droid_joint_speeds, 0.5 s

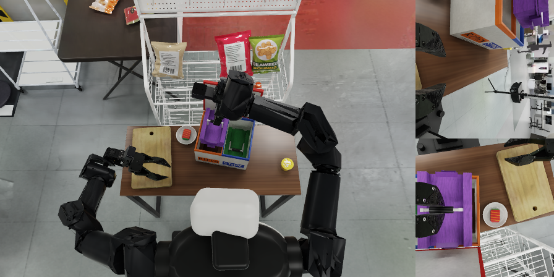R joints -107 -14 94 -80 -53 76 50, 514 6 290, 4 20 -98, 97 -23 -1, 12. L joints -32 53 -51 -64 36 -27 -85, 362 222 109, -20 -89 -41, -98 22 0, 47. Camera 9 43 1347, 38 0 -93, -3 -100 -1

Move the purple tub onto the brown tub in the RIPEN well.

[-0.02, 0.06, 0.04, 0.08, -0.07, -0.04, -0.03, 1.00, 0.00, 0.00, 0.00, 0.00, 0.00, 0.00, 0.00, 0.49]
